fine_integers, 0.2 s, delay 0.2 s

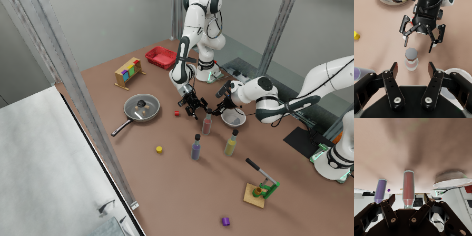R 366 -143 106, -2 87 -50, -100 -2 1, 88. L 359 -60 235, 15 -54 -83, -96 -29 2, 65. Camera 1019 443 1100, -39 -52 -76, -80 61 0
36619,-14315,10605,-16008,15708,9367,8840,35912,-6015,23516,21734,-16045,6504,6487

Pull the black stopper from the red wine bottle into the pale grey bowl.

36959,-13839,10691,-15956,15694,9211,8840,36329,-6791,23891,21564,-16256,6725,6421
